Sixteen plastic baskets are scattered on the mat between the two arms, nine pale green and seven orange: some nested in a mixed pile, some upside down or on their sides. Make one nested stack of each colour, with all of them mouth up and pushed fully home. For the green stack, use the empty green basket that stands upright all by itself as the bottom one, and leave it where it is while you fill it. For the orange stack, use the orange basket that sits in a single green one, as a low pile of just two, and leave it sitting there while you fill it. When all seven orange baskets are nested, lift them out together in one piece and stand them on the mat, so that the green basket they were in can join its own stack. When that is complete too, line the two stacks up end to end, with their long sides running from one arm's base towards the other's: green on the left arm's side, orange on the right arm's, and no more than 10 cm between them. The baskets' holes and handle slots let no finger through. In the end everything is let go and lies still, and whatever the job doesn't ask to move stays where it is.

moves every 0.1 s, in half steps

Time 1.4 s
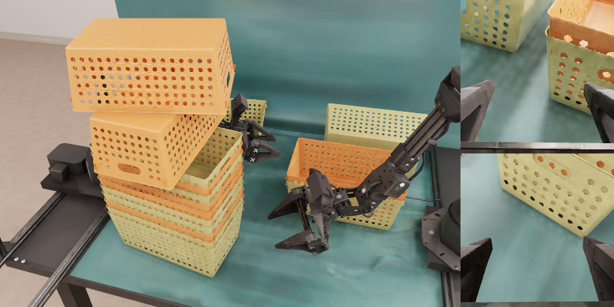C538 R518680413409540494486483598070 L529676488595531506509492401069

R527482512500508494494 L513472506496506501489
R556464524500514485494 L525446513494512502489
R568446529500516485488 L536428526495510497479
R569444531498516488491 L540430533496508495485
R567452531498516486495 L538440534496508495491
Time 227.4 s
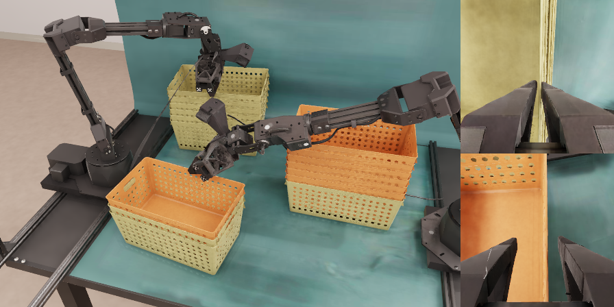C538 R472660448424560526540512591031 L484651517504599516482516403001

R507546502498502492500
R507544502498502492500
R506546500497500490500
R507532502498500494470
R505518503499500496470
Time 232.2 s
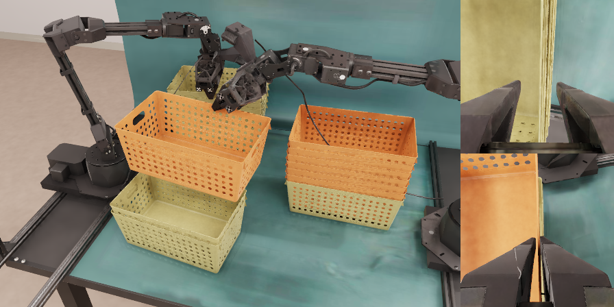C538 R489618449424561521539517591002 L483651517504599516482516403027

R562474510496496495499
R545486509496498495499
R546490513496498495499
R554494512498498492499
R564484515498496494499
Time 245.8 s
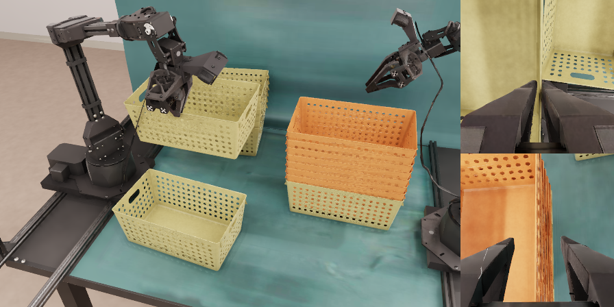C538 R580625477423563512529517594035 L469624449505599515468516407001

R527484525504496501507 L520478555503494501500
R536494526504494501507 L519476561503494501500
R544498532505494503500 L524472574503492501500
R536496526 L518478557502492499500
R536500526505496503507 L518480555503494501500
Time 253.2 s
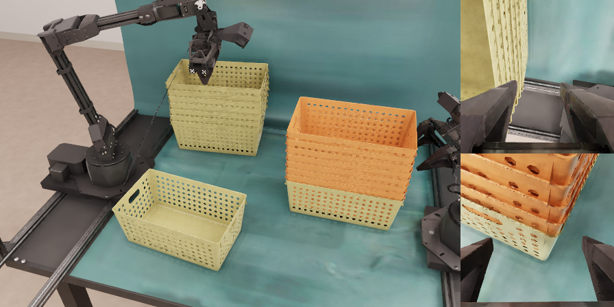C538 R611671463416553486485501599068 L481631501501599515480515403032

L487504439500506500500
L483510434500504500500
L482514418498508501500
L486510435498508501500
L486512437498506501505
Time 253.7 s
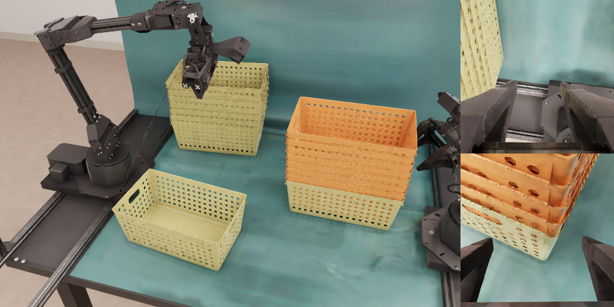C538 R611671463416553486485501599068 L479634487500599515477514404033

L483514434497506499505
L481518420497508499500
L485512440499508498500
L485514440500506500500
L483518434498504501500
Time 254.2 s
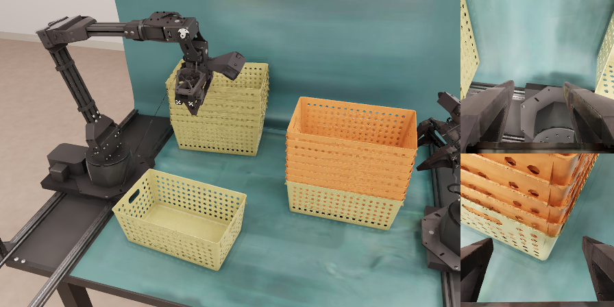C538 R611671463416553486485501599068 L476638474501599514475514404037

L479522421498508501500
L485520440498508501500
L485522440499508503505
L481526435500506500505
L477528421500506500500
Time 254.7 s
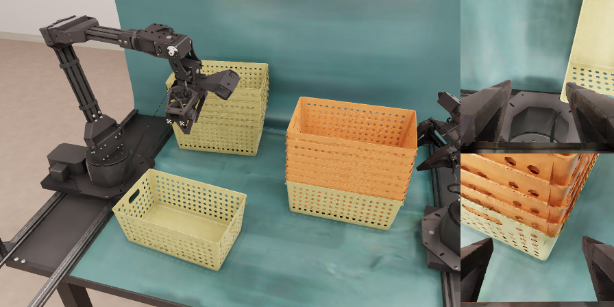C538 R611671463416553486485501599068 L472642459502599513472513405041

L482522438499508503500
L483522440499508503500
L482526437
L475530422500506500500
L479522440500508500500
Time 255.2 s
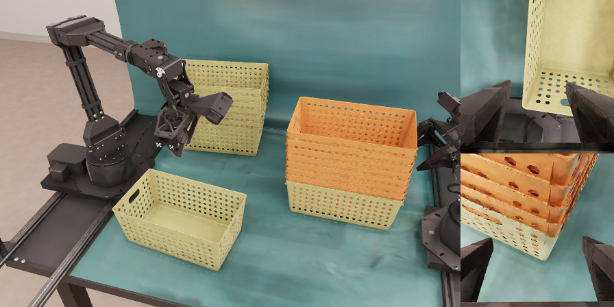C538 R611671463416553486485501599068 L468647445502599512468512406041

L480522443500506500500
L478526438500506500500
L474526424498506501500
L479518440498506501500
L479516442497506499500
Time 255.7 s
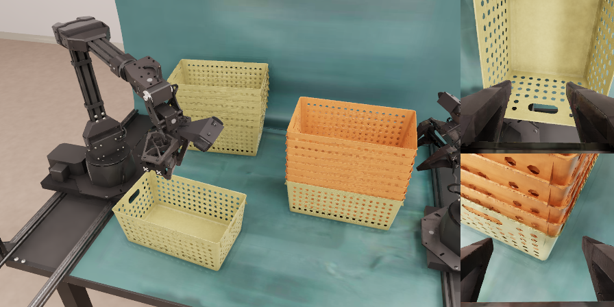C538 R611671463416553486485501599068 L464653433501599512465512407041

L481516435497506497500
L480516431497506497500
L480514437497506499500
L489504459
L492502467
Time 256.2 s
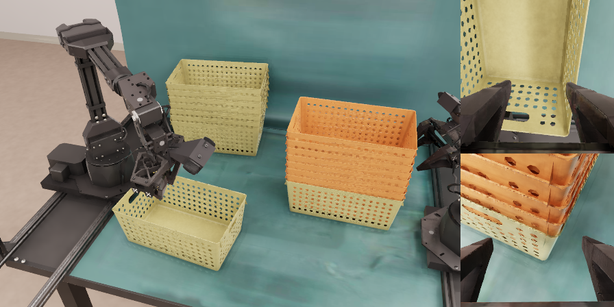C538 R611671463416553486485501599068 L460658422502599512463512408041

L492500467
L489502466497504497500
L490500470497504497500
L493498473497504497500
L495496477
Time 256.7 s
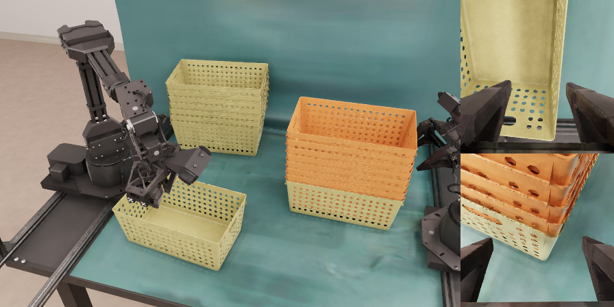C538 R611671463416553486485501599068 L458660418502599512462512408041

L495496477
L495498477
L495498478
L497494484
L498492488
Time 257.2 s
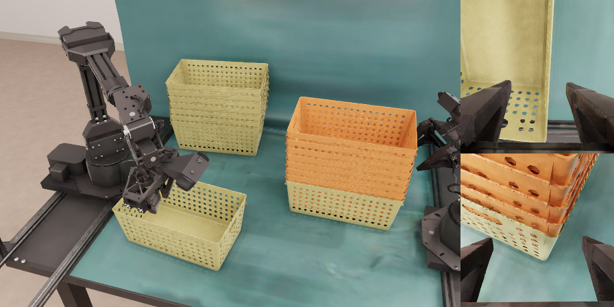C538 R611671463416553486485501599068 L458661415502599512462512408041

L499490490
L499490490
L498492494
L499496496
hold
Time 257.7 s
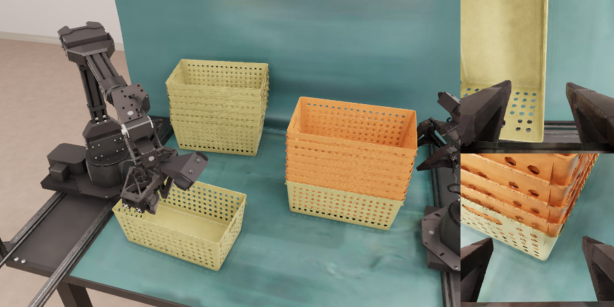C538 R611671463416553486485501599068 L457660414503599511462511408041

hold
hold
hold
L501530504
L498560507
L499562509
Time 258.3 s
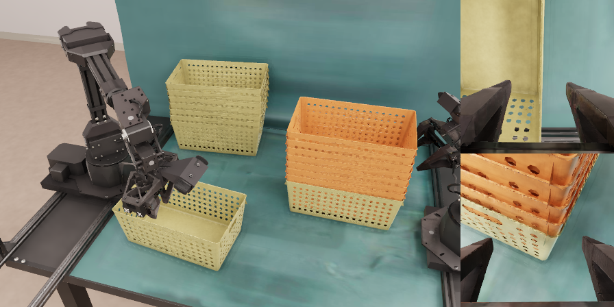C538 R611671463416553486485501599068 L458664413504600509461510408041

L497570511503500501493
L497574509503500501493
L497562509503500501495
L497550509503500501494
L499544509503500501495
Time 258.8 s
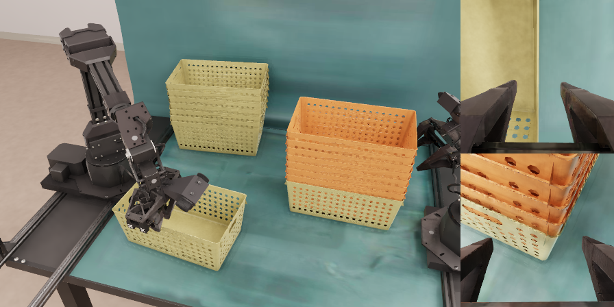C538 R611671463416553486485501599068 L458675413505600508461509408032

L497534509
L497520509
L497514511
L497514511
L497512511
L497512511
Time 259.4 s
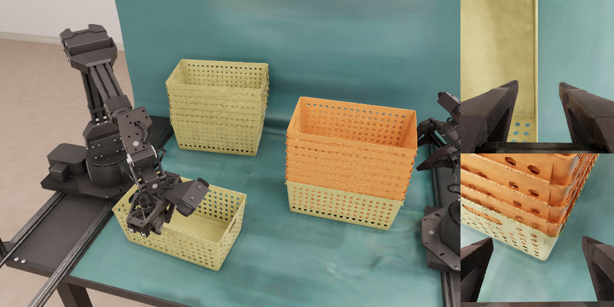C538 R611671463416553486485501599068 L457677414504600509461510409030

L499508509503498501470
L500508506503498501470
L503502503500500500483
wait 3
L501486502
L501472502
